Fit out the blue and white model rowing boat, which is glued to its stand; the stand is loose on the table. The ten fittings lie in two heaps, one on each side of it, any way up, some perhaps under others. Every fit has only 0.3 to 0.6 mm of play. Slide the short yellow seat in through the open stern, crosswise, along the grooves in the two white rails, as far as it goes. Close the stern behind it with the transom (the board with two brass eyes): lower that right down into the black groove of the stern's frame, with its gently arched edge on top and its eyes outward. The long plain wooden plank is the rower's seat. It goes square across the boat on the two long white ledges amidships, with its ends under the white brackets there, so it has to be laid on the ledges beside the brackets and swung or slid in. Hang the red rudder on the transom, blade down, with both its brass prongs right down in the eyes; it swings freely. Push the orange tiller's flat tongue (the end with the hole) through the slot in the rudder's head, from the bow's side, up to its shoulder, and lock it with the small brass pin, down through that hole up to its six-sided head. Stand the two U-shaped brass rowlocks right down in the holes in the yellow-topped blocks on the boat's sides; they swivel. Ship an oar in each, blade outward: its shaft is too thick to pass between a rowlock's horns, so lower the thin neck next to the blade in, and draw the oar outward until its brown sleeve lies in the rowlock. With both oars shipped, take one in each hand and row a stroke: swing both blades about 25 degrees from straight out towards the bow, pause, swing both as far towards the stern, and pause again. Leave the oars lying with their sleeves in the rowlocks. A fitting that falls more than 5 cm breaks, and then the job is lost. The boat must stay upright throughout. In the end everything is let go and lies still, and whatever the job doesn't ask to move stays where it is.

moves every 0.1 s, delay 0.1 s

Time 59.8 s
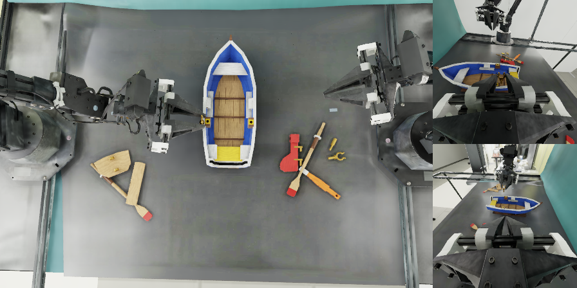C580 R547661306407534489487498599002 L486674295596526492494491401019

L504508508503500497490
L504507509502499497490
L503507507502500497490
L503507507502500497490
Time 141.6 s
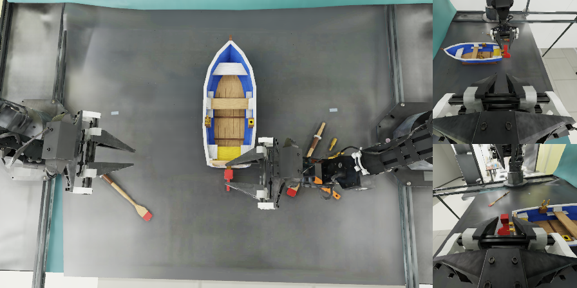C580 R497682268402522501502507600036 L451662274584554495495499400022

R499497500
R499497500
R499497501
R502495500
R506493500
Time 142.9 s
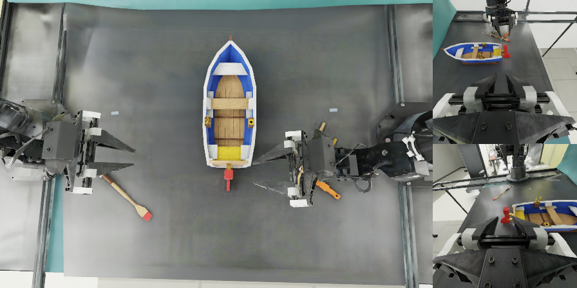C580 R513675269406533494497508600037 L451662274584554495495499400022

R536511511500496484500
R531510510500496487500
R533511511501497487500
R538513511502496485500
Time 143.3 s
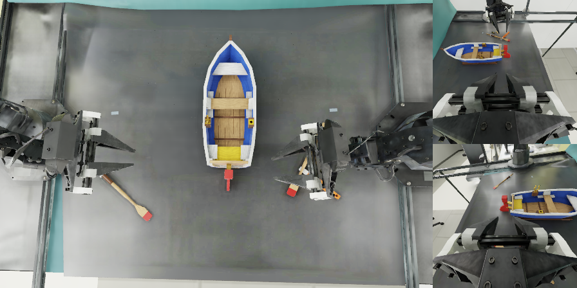C580 R524676271412547489493510599037 L451662274584554495495499400022

R531511509501497488500
R532512511502498487500
R537514511503497485500
R531512510502498488500
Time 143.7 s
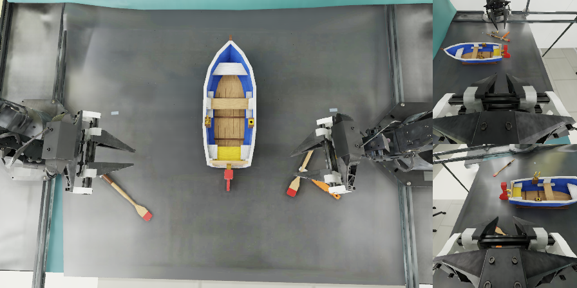C580 R535678273420558486490510599037 L451662274584554495495499400022

R532513510503497488500
R537514510504497486500
R531514509503498487500
R533515509503498487500
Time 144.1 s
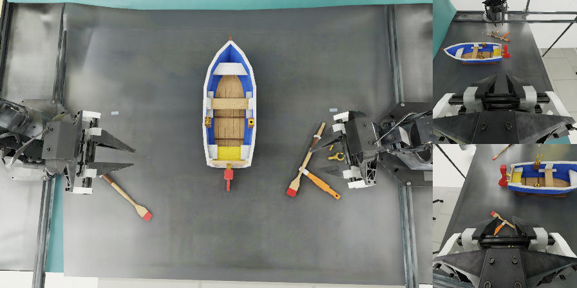C580 R546680276428568486487507599037 L451662274584554495495499400022

R538516510504497486500
R533514509504498488500
R532515509505498487500
R530515508505498488500
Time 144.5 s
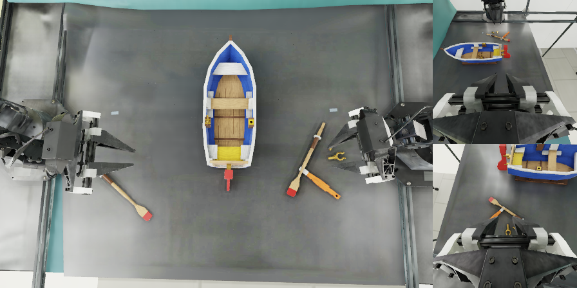C580 R556682278437577486484504599037 L451662274584554495495499400022

R529515508504498488500
R525513507503499489500
R517511505502500492500
R512513503502500493500
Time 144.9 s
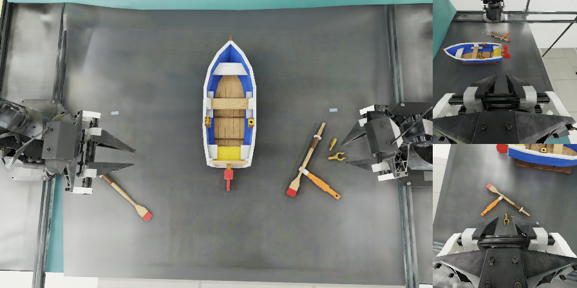C580 R564685280445583488481501598037 L451662274584554495495499400022

R509515503502500493500
R509516502502500493500
R508516501501499494500
R508515501501499494500
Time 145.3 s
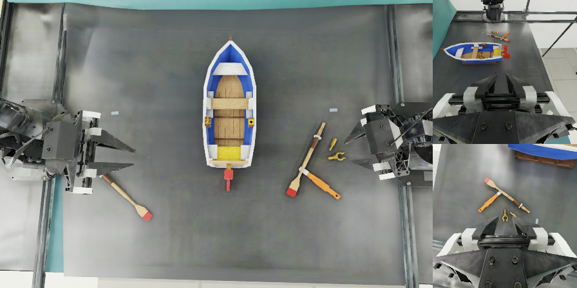C580 R566687281448585490480499598037 L451662274584554495495499400022

R507515501501500494500
R507515502501501494500
R507513501501500494500
R506509501500500495500
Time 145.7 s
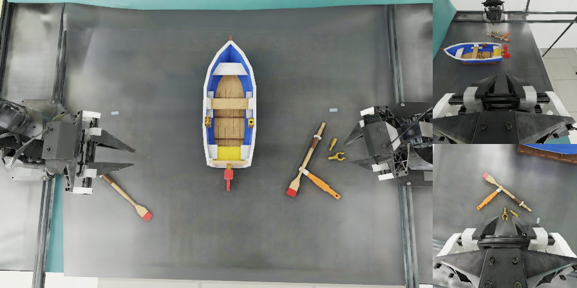C580 R567690281450586491480499598037 L451662274584554495495499400022

R505507500500500496500
R505507500500501496500
R505507501500501496500
R505507500500501496500
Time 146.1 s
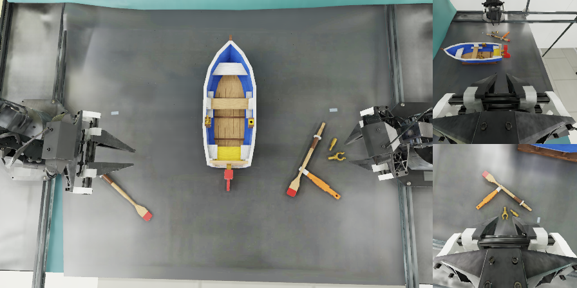C580 R568691281451587491479499598037 L451662274584554495495499400022

R504505500500501497500
R502504501
R501502500
hold
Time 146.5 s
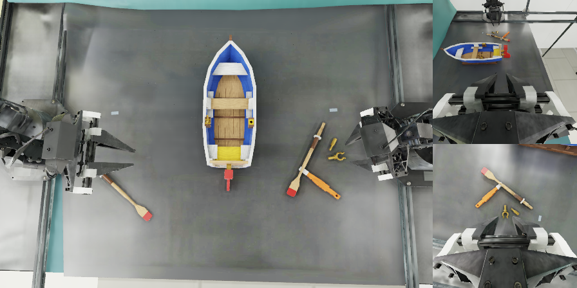C580 R569692281453588491480499598037 L451662274584554495495499400022

hold
hold
R499502500
R498505500
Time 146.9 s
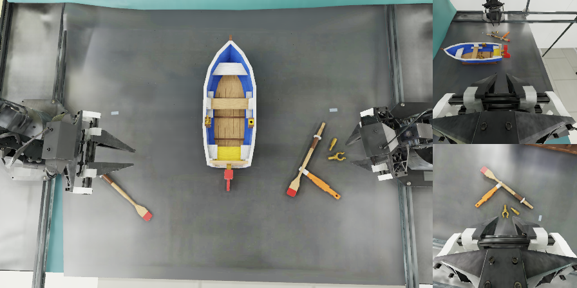C580 R569692281453588491480499598037 L451662274584554495495499400022

R497506500
R497507500
R497508500
R498507500
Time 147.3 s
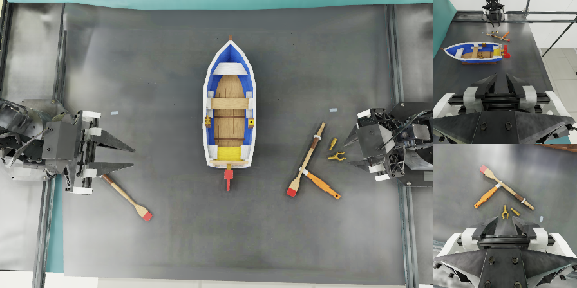C580 R568695281454588491480499598037 L451662274584554495495499400022

R498507500
R498508500
R497507500
R498504500
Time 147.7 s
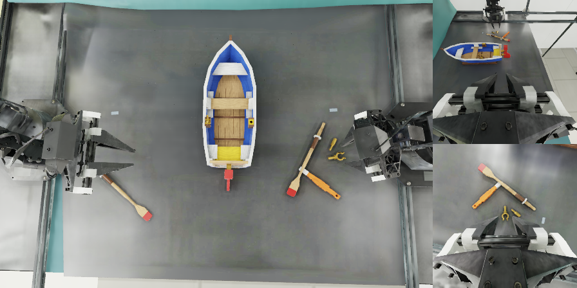C580 R567697281454588491480499598037 L451662274584554495495499400022

R499502500
hold
hold
hold
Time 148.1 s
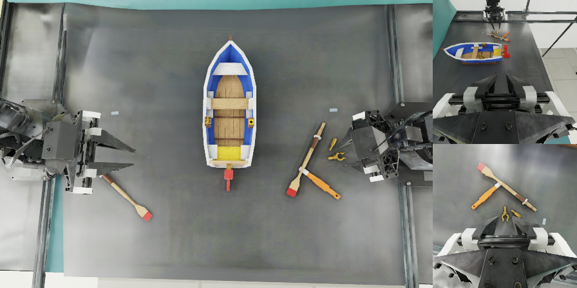C580 R567698281454588491480499598037 L451662274584554495495499400022

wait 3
R499503500
R497506500
R498506500
R498506500
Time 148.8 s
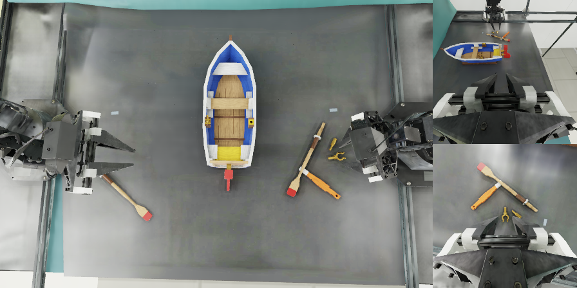C580 R567699281453588491479499598037 L451662274584554495495499400022

R499506500
R498506500
R498505500
R499505500
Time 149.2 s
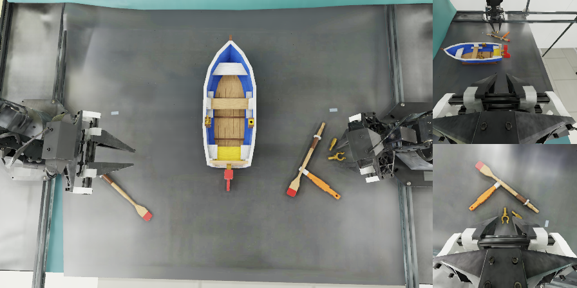C580 R566701281453588491480499598037 L451662274584554495495499400022

R499505500
R500504500
R501502500
R502502500
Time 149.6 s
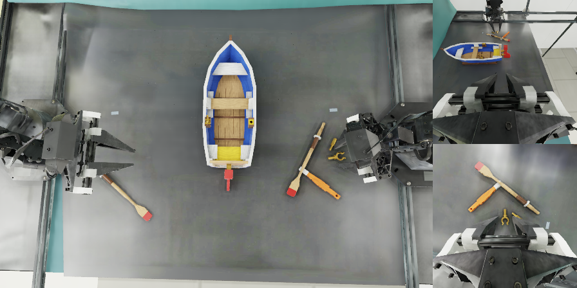C580 R565702281452587491479499598037 L451662274584554495495499400022

R500500500500500500500
hold
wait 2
R500500500500500500463
R500500500500500500463
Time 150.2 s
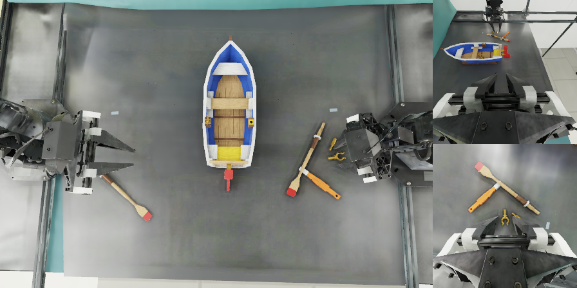C580 R565702281452587491480499598030 L451662274584554495495499400022

R500500500500500500477
R500500500500500500481
R500500500500500500481
R500500500500500500481
R500498500
R500495500
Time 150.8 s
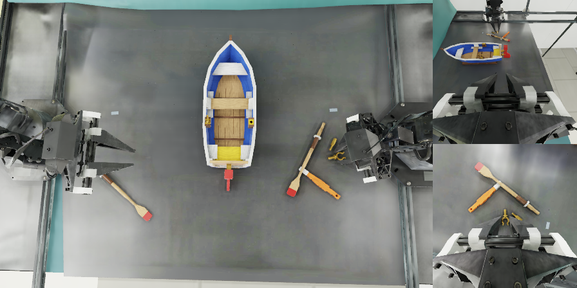C580 R565702281452587491480499598020 L451662274584554495495499400022

R500490500
R498484500
R496479500
R493474500
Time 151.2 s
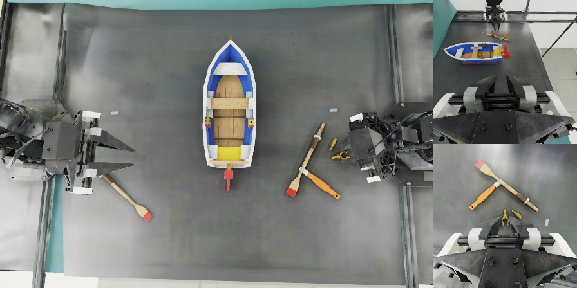C580 R567700281454588491480500598020 L451662274584554495495499400022

R493480500
R493487500
R493491500
R492492500
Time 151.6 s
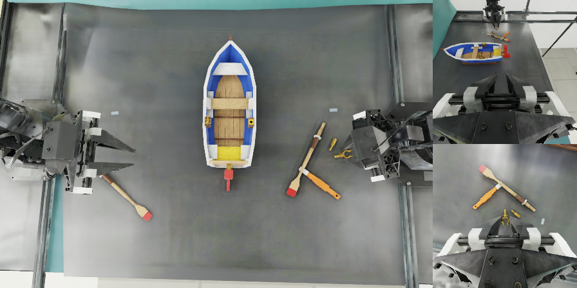C580 R567696281454589491479499598020 L451662274584554495495499400022

R492493499
R492493499
R494495500
R496497500
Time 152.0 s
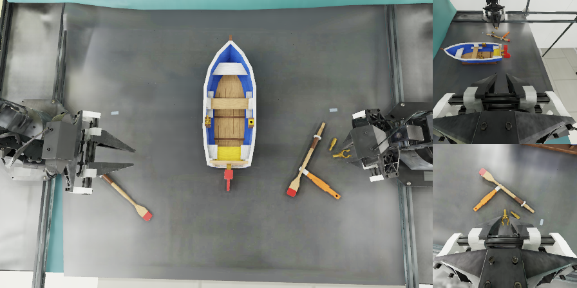C580 R566695281453588491480499598020 L451662274584554495495499400022

R498498500
hold
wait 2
R498491501498504499490
R497482501495507499490
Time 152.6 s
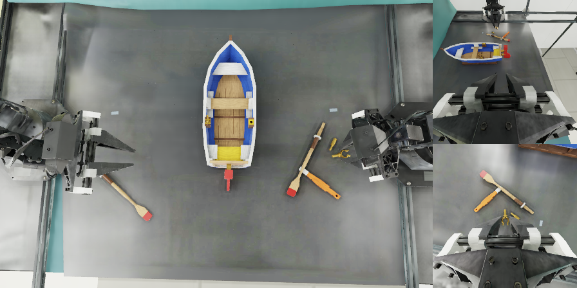C580 R565694281453588491480499598020 L451662274584554495495499400022

R494483503491513498490
R492488503489517496490
R490492504487519496490
R491495503486518496490
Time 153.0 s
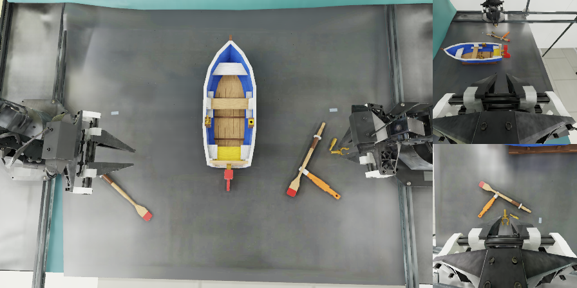C580 R563689282453588489496510599020 L451662274584554495495499400022

R491496503486519496490
R491496503486519496490
R490496502486518497490
R490496503485519498490
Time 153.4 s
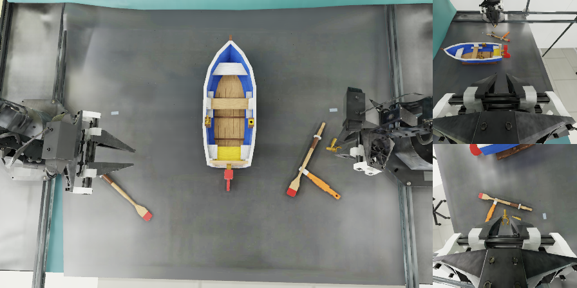C580 R559687283454587486519525595020 L451662274584554495495499400022

R490496503485519498490
R490496503485519498490
R490496503484518498490
R490496503484518499490
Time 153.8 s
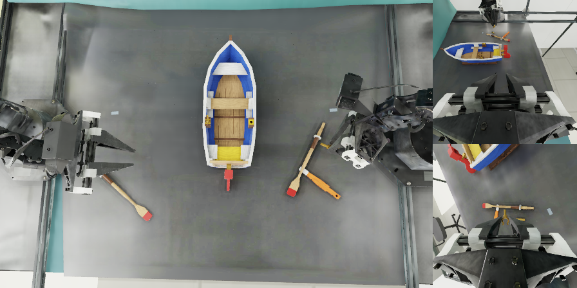C580 R556686284451585481540541582020 L451662274584554495495499400022

R489496503484518499490
R489495502485518499490
R489495502484518499490
R489495502484517500490
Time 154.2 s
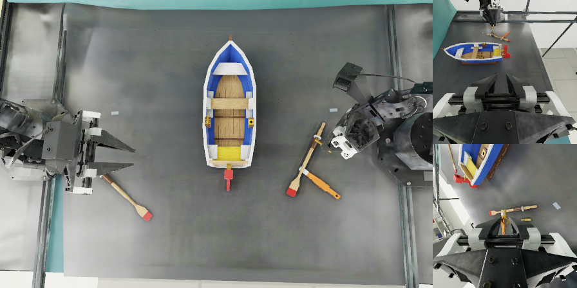C580 R552685285448582477557554562020 L451662274584554495495499400022

R488495503484517500490
R488495503483517500490
R488495502483517501490
R488495503483517501490
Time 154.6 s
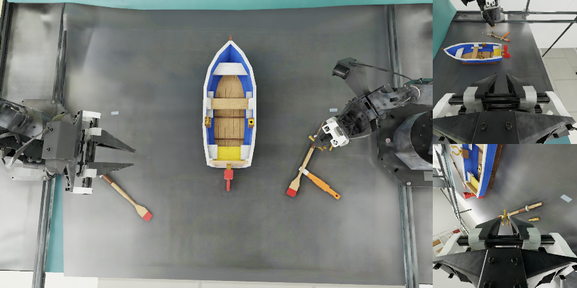C580 R548683286442577474568563538019 L451662274584554495495499400022

R488495503483517501490
R488495503483517501490
R487495503483517501490
R487495503483516501490
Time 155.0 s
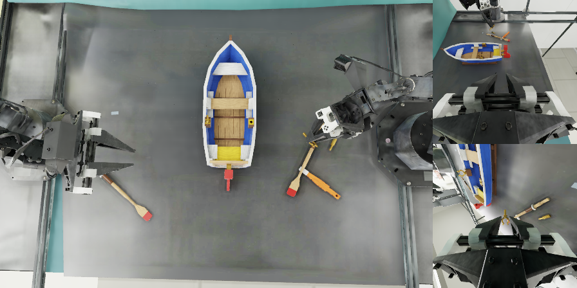C580 R544682287436571472572569510019 L451662274584554495495499400022

R487494504483516501490
R487494504482516501490
R486494503482516502490
R486493503482516502490
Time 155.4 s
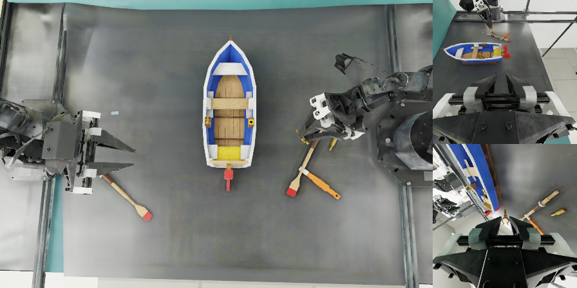C580 R539681289430565472571568481019 L451662274584554495495499400022

R486493503482516502490
R486493503482515502490
R486493503482515502490
R485493503482515503490
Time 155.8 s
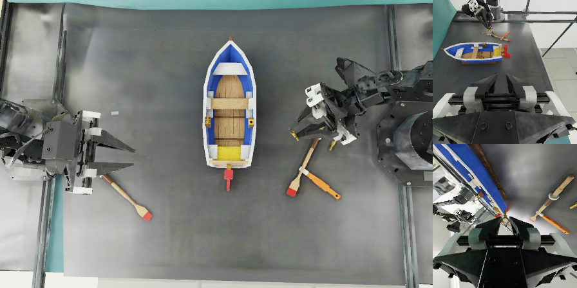C580 R534679291423559474563562454019 L451662274584554495495499400022

R485493502482515503490
R485493501482514503490
R484492500482514503490
R484492500482514504490
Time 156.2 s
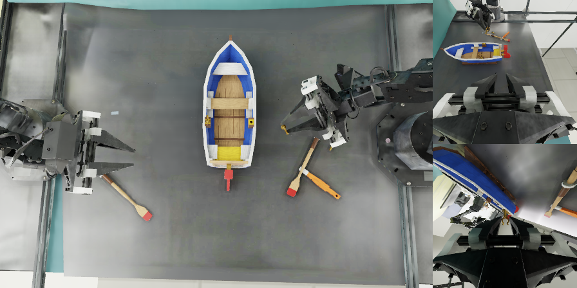C580 R529678293418552479550551431019 L451662274584554495495499400022

R483492500482514504490
R483492500481514504490
R483492501481514504490
R483491501481514504490
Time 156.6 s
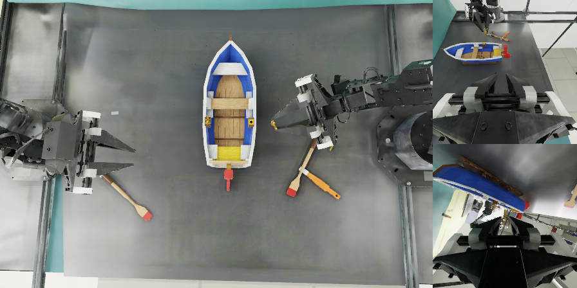C580 R523677295413546485534536413019 L451662274584554495495499400022

R483491501482514505490
R482491501482514505490
R483493501482514505490
R484493502484513505490
